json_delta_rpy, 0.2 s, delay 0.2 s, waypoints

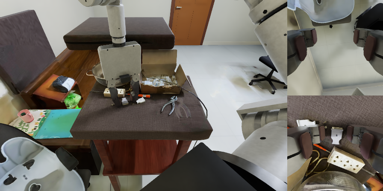R 508 -245 13, 0 0 -100, 23 97 0, 66. L 443 441 -27, -6 -1 -100, -65 -76 5, 102. Base. Head -35 40. Camera 48 -35 475, 63 -43 -65, -57 -82 0

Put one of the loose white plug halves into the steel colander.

{"right": {"position": {"x": 0.3, "y": 0.4, "z": -3.1}, "rotation": {"roll": -0.1, "pitch": -0.1, "yaw": 0.1}, "grip": 0.46}, "left": {"position": {"x": 0.1, "y": 0.1, "z": -0.1}, "rotation": {"roll": 0.2, "pitch": 0.1, "yaw": -0.4}}, "head": {"pan": 0.1, "tilt": 0.0}}
